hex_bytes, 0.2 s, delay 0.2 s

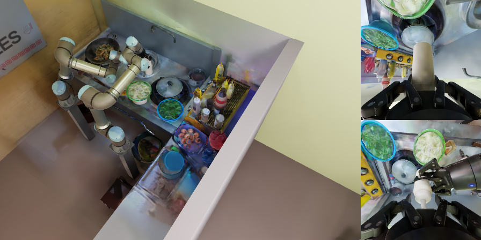R -282 1535 1564, 22 89 39, -86 0 50, 73. L -274 1610 1567, 91 41 8, -8 -1 100, 63. Camera 1998, 0 85 53, 100 0 0

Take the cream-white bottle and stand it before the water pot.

82363867F81B8268352C683E84B7827D78007F1BC0
